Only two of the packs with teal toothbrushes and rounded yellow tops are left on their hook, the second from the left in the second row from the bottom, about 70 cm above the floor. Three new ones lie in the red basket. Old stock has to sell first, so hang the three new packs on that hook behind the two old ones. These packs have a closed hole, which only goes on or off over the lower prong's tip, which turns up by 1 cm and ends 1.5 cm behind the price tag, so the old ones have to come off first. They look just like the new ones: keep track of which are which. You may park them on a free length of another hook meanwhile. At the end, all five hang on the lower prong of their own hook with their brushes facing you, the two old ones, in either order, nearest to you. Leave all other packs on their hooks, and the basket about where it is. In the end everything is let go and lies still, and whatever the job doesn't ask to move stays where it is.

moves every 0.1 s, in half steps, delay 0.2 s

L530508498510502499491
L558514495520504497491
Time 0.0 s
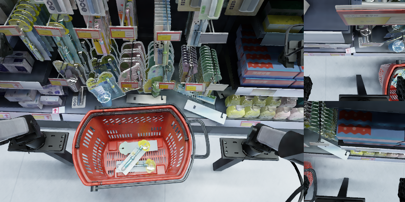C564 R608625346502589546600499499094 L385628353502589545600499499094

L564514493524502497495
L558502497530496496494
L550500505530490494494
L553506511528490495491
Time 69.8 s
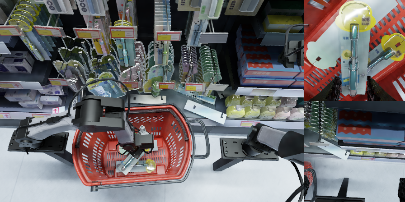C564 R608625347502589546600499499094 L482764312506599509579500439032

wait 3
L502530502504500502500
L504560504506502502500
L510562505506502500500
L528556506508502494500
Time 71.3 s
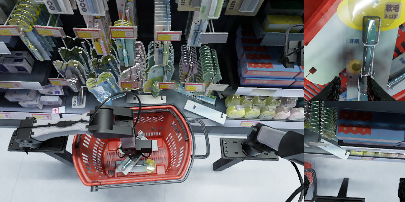C564 R608625347502589546600499499094 L478783313500600510579506439032

L540508508507502488500
L540514508507502488500
L540518508507502488500
L536520506507502488500
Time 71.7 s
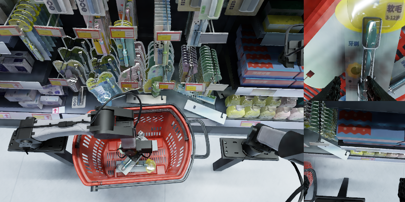C564 R608625347502589546600499499094 L478784313499600510579507439032

L536520506509502485500
L536520506509502485500
L536520508509502485500
L536520508509502485500
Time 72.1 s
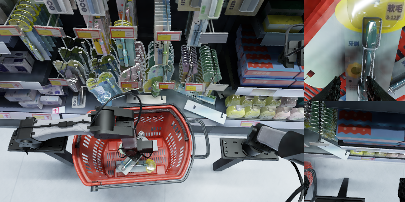C564 R608625347502589546600499499094 L478784313498599510578508438032

L536520508509502483500
L536520508509502483500
L536520508509502483500
L536520508509502483500
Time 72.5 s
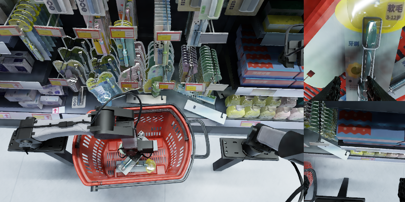C564 R608625347502589546600499499094 L478784313497599510578508438032

L536520508509502483500
L536520508509502483500
L536520506509502483500
L536520508509502483500
L536520508509502483500
L536520508509502483500
L536520506509502483500
L500500500500500500500
hold
hold
L504502498
hold
L502500500
L500500500500500500500
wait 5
L506504500
L512508499500500498500
L516512497
L522514497500502496500
L522516497
L528520497502502492500
L532524496501502490500
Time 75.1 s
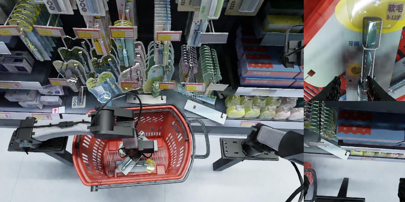C564 R608625347502589546600499499094 L478784313495599510578510438032

L534524496501502488500
L532524496501502488500
L530524496501502486500
L530524496501502486500
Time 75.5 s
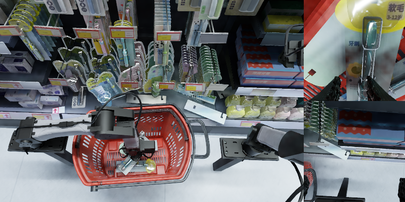C564 R608625347502589546600499499094 L478784313493599509578511438032

L530524496501502486500
L530524496501502486500
L530524496501502486500
L530524496501502486500
L530524496501502486500
L532524496501502486500
L530524496501502486500
L530524496501502486500
L530524496501502486500
L532524496501502486500
L530524498501502486500
L530524496501502486500
L530524496501502486500
L530524496501502486500
L530524496501502486500
L530524496501502486500
L530524496501502486500
L530524496501502486500
L530524496501502486500
L530524496501502486500
L530524496501502486500
L530524496501502486500
L532524496501502486500
L530524496501502486500
L530524496501502486500
L530524496501502486500
L530524496501502486500
L530524496501502486500
L530524496501502486500
L530524496501502486500
L522516497500502492500
L512508499500500498500
L516512497
L526516497500502494500
L526518497500502492500
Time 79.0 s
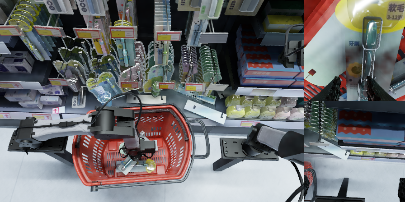C564 R608625347502589546600499499094 L478784313493599509578512438032

L532522496501502490500
L536526496501502488500
L536526496501502488500
L534526496501502486500
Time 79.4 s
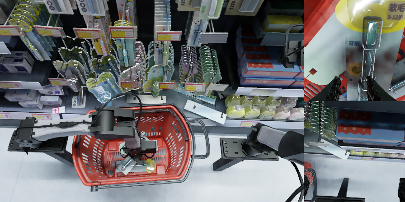C564 R608625347502589546600499499094 L478784313490599509577513438032

L534526496501502484500
L534526496501502484500
L534526496501502484500
L534526496501502484500
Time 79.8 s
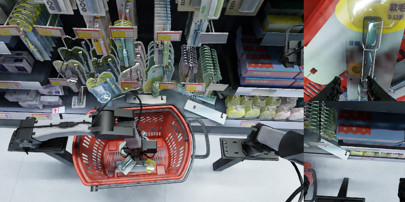C564 R608625347502589546600499499094 L478784313489599509577514438032

L534526496501502484500
L534526496501502484500
L534526496501502484500
L534526496501502484500
L534526496501502484500
L534526496501502484500
L534526496501502484500
L534526496501502484500
L534526496501502484500
L534526496501502484500
L500500500500500500500
hold
hold
L504502500
hold
L502500500
L500500500
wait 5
L506504500
L512508499
L516514499
L522518497500502496500
L528522497500502494500
L532528496501502490500
L532526496501502488500
L530526496501502488500
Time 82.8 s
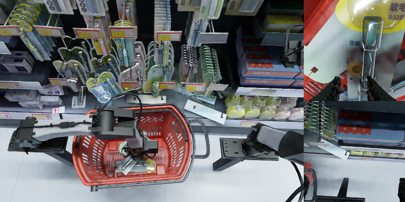C564 R608625347502589546600499499094 L478784313486599509577517438032

L528526497501502486468
L530526496501502486468
L522526501503502488488
L512522503504502492500
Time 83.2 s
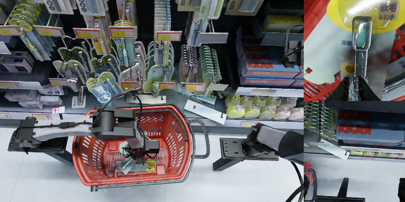C564 R608625347502589546600499499094 L481784312489599507577513438000

L512522503504502492500
L510522503504502494500
L510494503504502494500
L512466503504502494500
L514434503506500492500
L524402505508500492500
